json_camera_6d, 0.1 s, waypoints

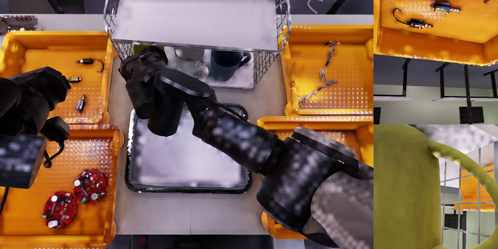R -135 -191 571, -40 -60 70, -88 47 -10, 36. L -304 -94 430, -27 -51 82, -94 33 -11, 36. Camera 602, 0 -28 -96
{"right": {"position": [-0.135, -0.191, 0.571], "rotation": [0.273, 0.649, 0.710, -0.876, 0.473, -0.095], "gripper": 0.036}, "left": {"position": [-0.304, -0.094, 0.430], "rotation": [0.214, 0.797, 0.566, -0.939, 0.327, -0.106], "gripper": 0.036}}

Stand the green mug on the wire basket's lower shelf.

{"right": {"position": [-0.128, -0.188, 0.563], "rotation": [0.275, 0.649, 0.709, -0.876, 0.473, -0.093], "gripper": 0.037}, "left": {"position": [-0.304, -0.094, 0.430], "rotation": [0.215, 0.796, 0.565, -0.939, 0.328, -0.105], "gripper": 0.037}}
